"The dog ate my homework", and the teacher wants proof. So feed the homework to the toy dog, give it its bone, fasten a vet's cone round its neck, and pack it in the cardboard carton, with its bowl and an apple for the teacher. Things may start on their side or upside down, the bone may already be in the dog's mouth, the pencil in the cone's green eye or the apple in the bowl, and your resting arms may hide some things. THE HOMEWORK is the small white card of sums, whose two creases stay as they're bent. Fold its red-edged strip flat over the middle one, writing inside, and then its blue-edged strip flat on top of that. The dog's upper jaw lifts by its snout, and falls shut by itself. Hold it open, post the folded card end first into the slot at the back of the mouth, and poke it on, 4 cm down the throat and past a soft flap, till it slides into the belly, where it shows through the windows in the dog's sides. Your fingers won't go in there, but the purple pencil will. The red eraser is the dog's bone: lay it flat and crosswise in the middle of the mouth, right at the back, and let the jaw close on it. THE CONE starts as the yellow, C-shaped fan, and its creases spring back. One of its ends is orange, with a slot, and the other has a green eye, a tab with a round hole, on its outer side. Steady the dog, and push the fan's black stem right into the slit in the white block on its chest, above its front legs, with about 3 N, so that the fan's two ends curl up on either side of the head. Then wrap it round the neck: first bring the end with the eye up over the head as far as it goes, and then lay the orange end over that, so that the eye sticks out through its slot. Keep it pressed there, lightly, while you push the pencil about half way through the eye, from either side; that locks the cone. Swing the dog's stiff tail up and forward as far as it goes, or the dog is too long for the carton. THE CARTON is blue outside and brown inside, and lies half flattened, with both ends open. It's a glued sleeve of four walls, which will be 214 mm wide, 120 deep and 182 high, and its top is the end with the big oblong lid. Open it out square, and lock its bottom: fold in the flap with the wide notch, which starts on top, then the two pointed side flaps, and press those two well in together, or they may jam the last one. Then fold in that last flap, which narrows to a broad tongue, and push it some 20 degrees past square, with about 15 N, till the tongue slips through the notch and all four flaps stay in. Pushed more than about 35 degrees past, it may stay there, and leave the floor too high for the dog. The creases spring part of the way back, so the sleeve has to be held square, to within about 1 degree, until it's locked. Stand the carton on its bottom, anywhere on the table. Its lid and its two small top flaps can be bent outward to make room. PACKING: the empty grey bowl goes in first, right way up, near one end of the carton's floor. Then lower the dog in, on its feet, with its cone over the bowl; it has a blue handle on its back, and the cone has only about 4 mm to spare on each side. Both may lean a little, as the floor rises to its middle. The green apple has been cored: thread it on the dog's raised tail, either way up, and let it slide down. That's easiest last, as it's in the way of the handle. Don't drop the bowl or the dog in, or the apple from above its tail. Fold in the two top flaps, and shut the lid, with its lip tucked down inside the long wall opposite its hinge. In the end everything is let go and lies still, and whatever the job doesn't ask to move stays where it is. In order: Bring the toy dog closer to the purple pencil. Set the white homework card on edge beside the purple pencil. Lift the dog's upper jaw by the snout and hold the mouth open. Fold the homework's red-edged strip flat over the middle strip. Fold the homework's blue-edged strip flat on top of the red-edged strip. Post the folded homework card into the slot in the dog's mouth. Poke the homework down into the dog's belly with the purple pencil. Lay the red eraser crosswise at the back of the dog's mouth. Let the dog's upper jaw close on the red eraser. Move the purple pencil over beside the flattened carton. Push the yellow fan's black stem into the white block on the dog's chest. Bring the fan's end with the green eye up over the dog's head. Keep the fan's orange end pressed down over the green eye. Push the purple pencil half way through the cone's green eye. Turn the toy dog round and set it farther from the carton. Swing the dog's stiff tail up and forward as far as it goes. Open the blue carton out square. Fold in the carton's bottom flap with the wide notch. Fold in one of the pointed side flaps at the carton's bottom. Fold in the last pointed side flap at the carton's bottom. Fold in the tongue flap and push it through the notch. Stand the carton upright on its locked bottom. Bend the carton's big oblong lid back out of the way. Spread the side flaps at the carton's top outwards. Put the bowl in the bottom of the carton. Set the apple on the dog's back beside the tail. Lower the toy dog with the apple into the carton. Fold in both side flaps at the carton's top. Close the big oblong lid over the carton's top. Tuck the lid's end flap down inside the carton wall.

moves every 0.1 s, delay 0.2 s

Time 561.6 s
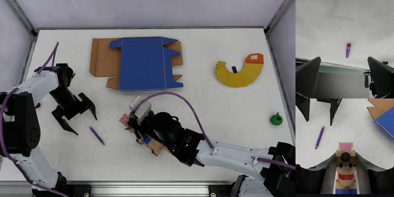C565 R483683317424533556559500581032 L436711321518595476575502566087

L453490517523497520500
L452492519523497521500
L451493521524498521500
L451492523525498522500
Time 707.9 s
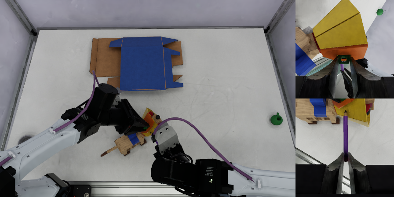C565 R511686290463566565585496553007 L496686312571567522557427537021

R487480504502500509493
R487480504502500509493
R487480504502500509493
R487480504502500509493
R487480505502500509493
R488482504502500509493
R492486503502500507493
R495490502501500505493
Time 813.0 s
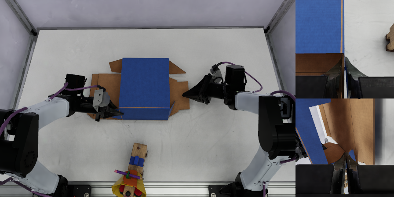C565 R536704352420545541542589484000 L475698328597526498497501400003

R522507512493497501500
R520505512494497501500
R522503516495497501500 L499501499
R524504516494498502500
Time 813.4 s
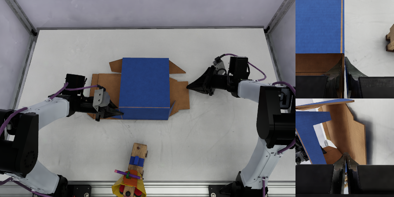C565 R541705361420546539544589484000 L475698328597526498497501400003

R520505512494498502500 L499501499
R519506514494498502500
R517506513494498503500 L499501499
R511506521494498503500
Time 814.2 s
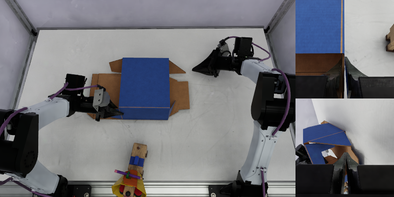C565 R548705382420546540544589486000 L475698328597526498497501400003

R474505503493499502500
R475503492493500501500
R479501489495502500500
R486501480496503500500
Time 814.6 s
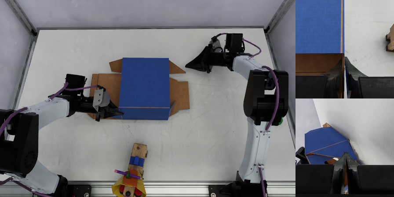C565 R540706386418545536543589485000 L475698328597526498497501400003

R492501470496503500500
R494493467498503499500
R494485469502502499500
R486485472503502499500
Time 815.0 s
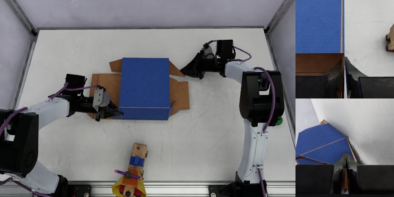C565 R533711380418547534542588480000 L475698328597526498497501400003

R482489474
R485492481
R486494487
R488495491
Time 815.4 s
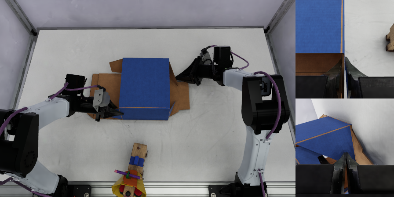C565 R528709372419547535543588482000 L475698328597525498497501400003

R487495491
R486495490
R490495490
R493495491
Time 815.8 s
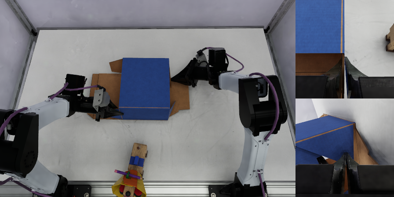C565 R524709371419546536543589482000 L475698328597525498497501400003

R493496490
R492496490
R490496490
R493496490
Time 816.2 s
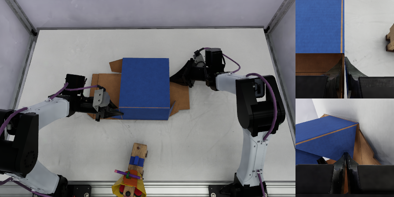C565 R521709371419546537542589482000 L475698328597525498497501400003

R496496490
R498496489
R499496489
R499496491
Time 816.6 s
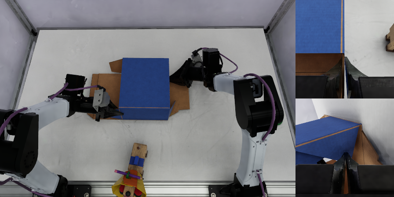C565 R519709371420546538543589482000 L475698328597525498497501400003

R500495494
R501495495
R501495495
R501494495
R501495495
R501494495
R501495495
R501495495
R501495495
R501495495
R501495495
R501495495
R501495497
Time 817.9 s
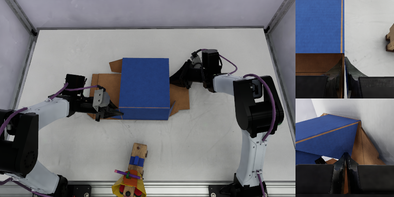C565 R519709369420547537543588481000 L475698328597525498497501400003

R500497498
hold
hold
hold
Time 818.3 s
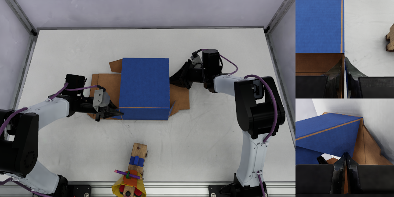C565 R519708369420547537543588481000 L475698328597525498497501400003

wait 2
R512498498
R524498498
R534497497
R543498497500498501500
R549501492499500501500
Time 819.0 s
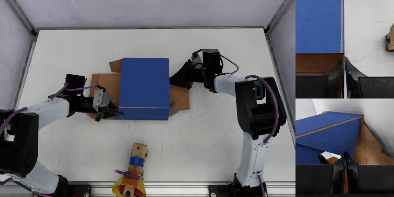C565 R520707368419547536543588481000 L475698328597525498497501400003

R548503485
R544503475499500500500
R542503469500500500500
R532503474
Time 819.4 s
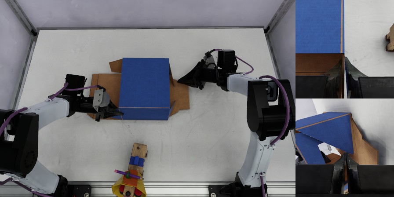C565 R533706367420547538542588479000 L475698328597525498497501400003

R532503475501500501500
R534504474501501501500
R529505476
R529505476
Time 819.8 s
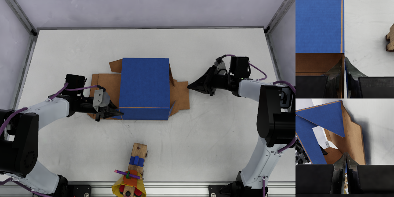C565 R542706359421547539543588479000 L475698328597525498497501400003

R527505478501501501500
R522513473
R517519470499502502500
R511522474
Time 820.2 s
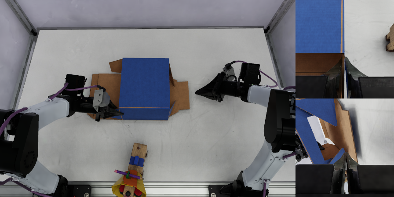C565 R550706353422547541542588479000 L475698328597525498497501400003

R507521479
R505516488503501501500
R503512495504501501500
R501512497504501501500
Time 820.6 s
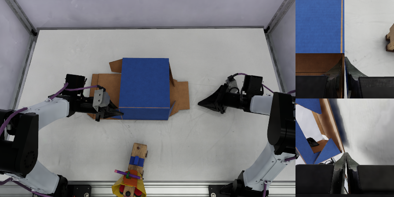C565 R552712344423549541541587474000 L475698328597525498497501400003

R500511499503501501500
R500511500
R498512500
R496514499
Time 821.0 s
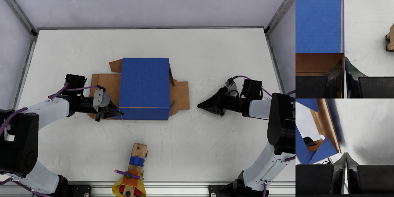C565 R551714343423547543542588478000 L475698328597525498497501400003

R495516498497501502500
R496517497496502502500
R499517498496502501500
R502516498496502501500
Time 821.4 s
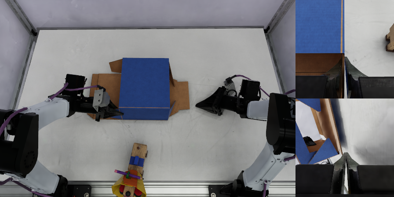C565 R549714343423545544541589481000 L475698328597525498497501400003

R504515499496502500500
R504515498495502500500
R504515498495502500500
R504515498495502500500
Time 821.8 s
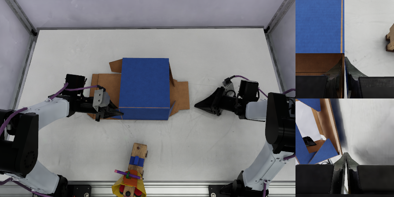C565 R548714343422545544541589481000 L475698328597525498497501400003

R504515498495502500500
R504515498495502500500
R504515498495502500500
R504513498496502500500
R504508500
R504503502
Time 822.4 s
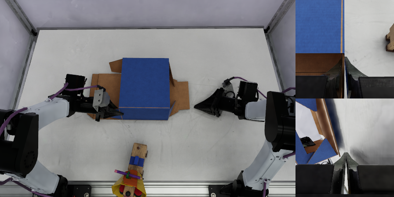C565 R548716342422546543541589479000 L475698328597525498497501400003

R504502502
R504502502
R504502502
R504502502
R503502501
R502502501
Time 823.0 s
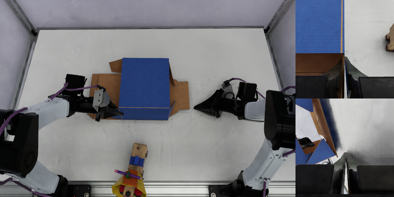C565 R548717342422546543540589478000 L475698328597525498497501400003

R502502500
R502502500
R502502499
R502502500
